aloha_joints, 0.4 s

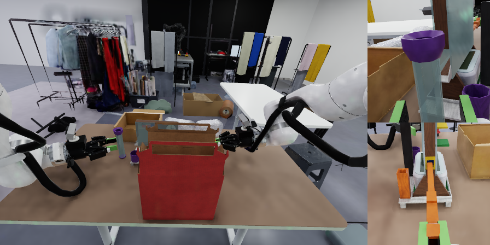R joints -5 26 6 -115 82 101 -139, 574 -152 100, -1 98 -19, 100 1 0, 12. L joints -2 22 20 -134 -99 85 156, 551 299 86, 38 -92 1, -92 -38 0, 54. Camera -19 17 532, 87 -3 -49, -1 -100 6
[-0.037, 0.389, 0.354, -2.332, -1.724, 1.486, 2.720, 0.62, -0.082, 0.449, 0.104, -2.008, 1.436, 1.755, -2.420, 0.14]

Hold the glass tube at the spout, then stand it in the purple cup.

[-0.064, 0.395, 0.326, -2.318, -1.770, 1.518, 2.716, 0.07, -0.082, 0.449, 0.104, -2.008, 1.436, 1.755, -2.420, 0.00]
